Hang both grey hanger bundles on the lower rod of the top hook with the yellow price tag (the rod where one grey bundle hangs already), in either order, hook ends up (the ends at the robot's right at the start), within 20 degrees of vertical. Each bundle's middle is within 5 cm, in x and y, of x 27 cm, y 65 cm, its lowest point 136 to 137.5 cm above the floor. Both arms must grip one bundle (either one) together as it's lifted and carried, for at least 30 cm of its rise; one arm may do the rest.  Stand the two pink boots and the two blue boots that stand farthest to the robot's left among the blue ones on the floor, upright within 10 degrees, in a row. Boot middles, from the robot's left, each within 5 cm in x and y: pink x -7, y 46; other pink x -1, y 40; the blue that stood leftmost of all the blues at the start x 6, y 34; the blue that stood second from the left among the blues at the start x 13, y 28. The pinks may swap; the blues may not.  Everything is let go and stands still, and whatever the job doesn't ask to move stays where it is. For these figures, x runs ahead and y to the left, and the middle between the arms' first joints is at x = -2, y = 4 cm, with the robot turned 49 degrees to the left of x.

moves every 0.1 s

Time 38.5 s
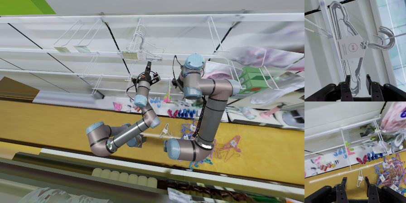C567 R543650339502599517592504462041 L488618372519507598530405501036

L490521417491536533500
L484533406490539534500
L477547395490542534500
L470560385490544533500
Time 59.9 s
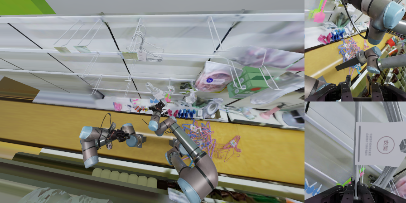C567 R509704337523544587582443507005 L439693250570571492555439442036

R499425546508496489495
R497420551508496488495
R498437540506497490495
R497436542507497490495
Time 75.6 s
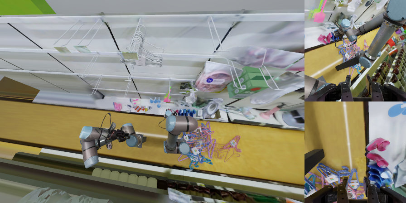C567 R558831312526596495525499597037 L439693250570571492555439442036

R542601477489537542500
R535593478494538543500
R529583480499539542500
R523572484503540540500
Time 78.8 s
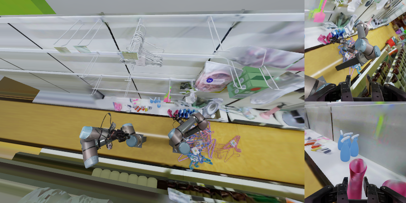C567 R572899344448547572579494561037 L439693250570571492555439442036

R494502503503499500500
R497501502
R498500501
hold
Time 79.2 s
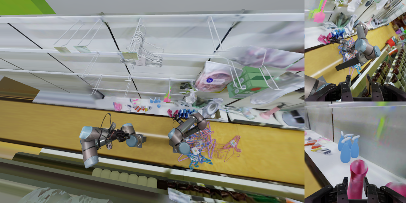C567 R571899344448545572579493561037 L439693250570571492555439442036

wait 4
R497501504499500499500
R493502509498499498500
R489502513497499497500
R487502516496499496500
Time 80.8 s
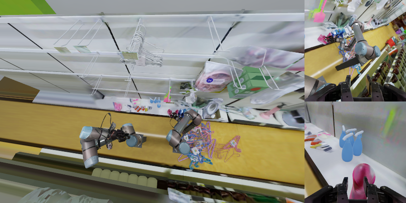C567 R562902353449554567577493564037 L439693250570571492555439442036

R484506518497499496500
R487505515497500497500
R489507514
R490508513
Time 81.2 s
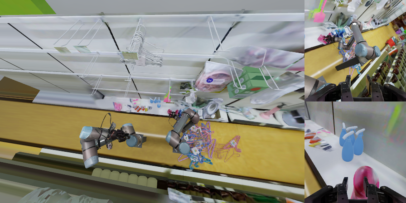C567 R558903357450557565576493564037 L439693250570571492555439442036

R491510512
R491511511
R491512510
R492512509
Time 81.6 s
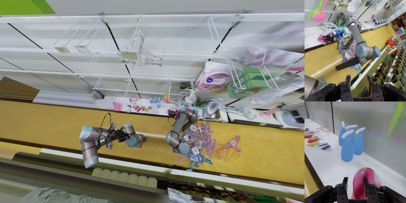C567 R556906360451557565576493564037 L439693250570571492555439442036

R493511508
R493510507
R495508505
R496505504500500500463
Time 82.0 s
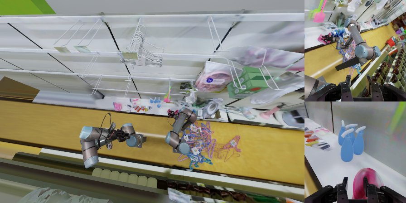C567 R554908362451557565576493564037 L439693250570571492555439442036

R498504502500500500463
R498502501500500500463
hold
R499501499500500500472
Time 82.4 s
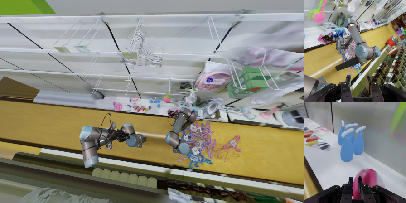C567 R554908362451557565576493564014 L439693250570571492555439442036

R500501499500500500486
R500501499500500500489
R500501499500500500490
R500501499500500500490
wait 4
R500493499
R500486499
R498482500504503503490
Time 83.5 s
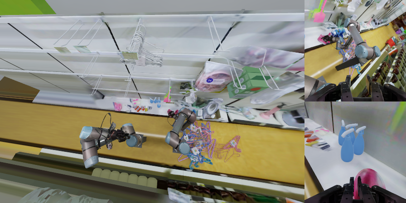C567 R554908362451557565577493564009 L439693250570571492555439442036

R496479502509506506490
R497483503509506506491
R497489502507505505492
R498494501505503503492
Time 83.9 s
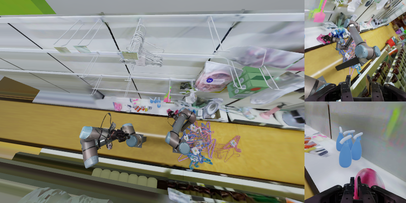C567 R553904362451551571580492560008 L439693250570571492555439442036

R499496500503501502492
R500498500
hold
hold
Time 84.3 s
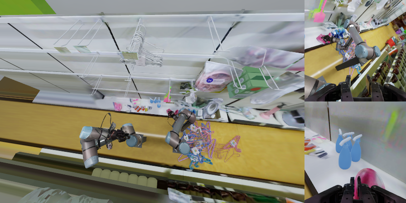C567 R553903362451549572580492559008 L439693250570571492555439442036

hold
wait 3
R492500498498500499492
R471498491496501498492
R443494480493501496492
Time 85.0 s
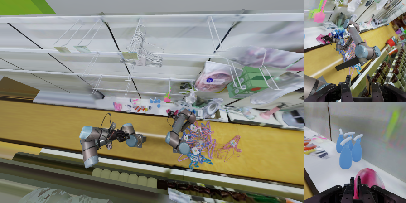C567 R550903361451550572580493559008 L439693250570571492555439442036

R415485467492503495492
R394474451492505494492
R413475458494505495492
R411464447496507496492
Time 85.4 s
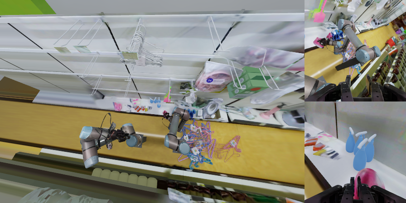C567 R529899352456557569581493558008 L439693250570571492555439442036

R415454440499508498492
R418444433502509500492
R428441434504509502492
R445449445504508503492
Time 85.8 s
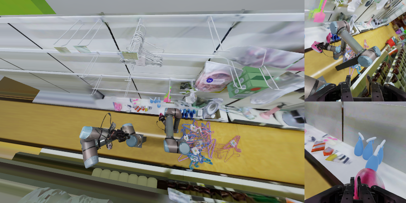C567 R509888337461558572585492552008 L439693250570571492555439442036

R465463462503506503492
R480476477502504502492
R490487488
R495493495
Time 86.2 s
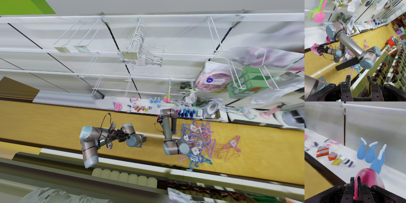C567 R503881330463556574587493549008 L439693250570571492555439442036

R498496498
R499497500
R500498500
hold
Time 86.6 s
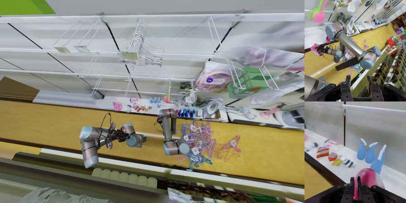C567 R502880329463555575587493548008 L439693250570571492555439442036

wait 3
R499503501
R494511503
R487523505499499500492
R478538507
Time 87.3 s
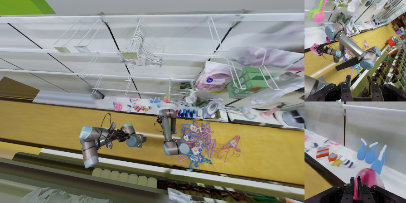C567 R501882330463555575587493548008 L439693250570571492555439442036

R468553509498498499492
R458565511497498499492
R447574512497497499492
R436580511497497499492
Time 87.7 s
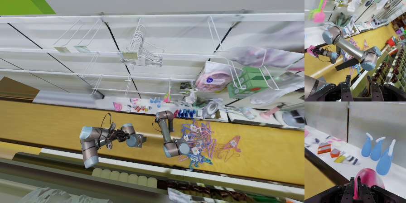C567 R492896333462557573586493550008 L439693250570571492555439442036

R425583510497497499492
R416583507498497499492
R407580502498497499492
R401574496499497499493
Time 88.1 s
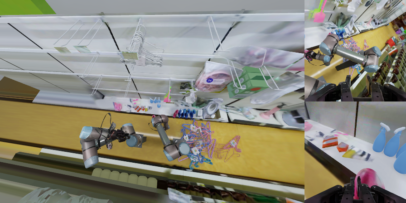C567 R473916335461558571585493552008 L439693250570571492555439442036

R396567489
R394558482500497499493
R395549475
R399540469501497500493
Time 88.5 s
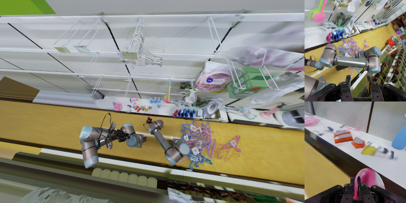C567 R448930332460559570584493554008 L439693250570571492555439442036

R406532465
R416524463
R428518464501498501493
R443512468
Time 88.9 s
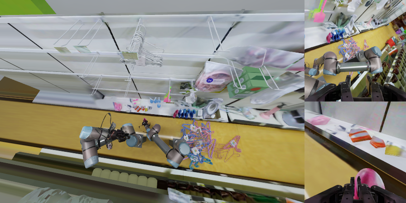C567 R427937324458558570583493556008 L439693250570571492555439442036

R459508474
R474505482
R486504489
R493503494
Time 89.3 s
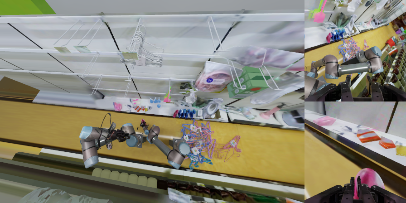C567 R419938320457557570582493556008 L439693250570571492555439442036

R497503496
R499502498
R500502498
R501502498
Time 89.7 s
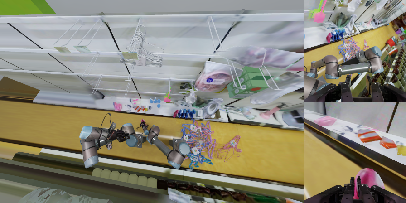C567 R418938319457557570582493556008 L439693250570571492555439442036

R501502499
hold
hold
hold
